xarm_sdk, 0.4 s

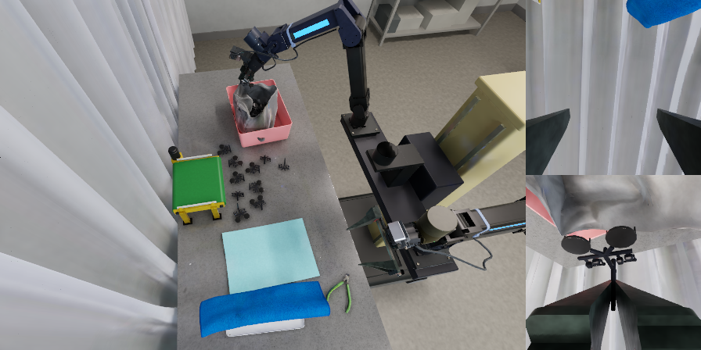R 428 -523 228, 56 -29 -77, 45 89 0, 4. L 247 251 290, 99 -1 -10, 0 100 -9, 86. Camera 514 405 934, -10 -53 -84, -98 19 0
right.set_servo_cartesian([427.7, -522.6, 227.9, -179.7, 39.2, 153.5])
right.set_gripper_position(42)
left.set_servo_cartesian([246.5, 251.4, 290.2, -138.7, 82.2, -139.2])
left.set_gripper_position(850)

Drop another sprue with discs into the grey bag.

right.set_servo_cartesian([431.7, -536.3, 227.6, -180.0, 40.1, 153.5])
right.set_gripper_position(0)
left.set_servo_cartesian([246.6, 251.3, 290.1, -138.9, 82.2, -139.4])
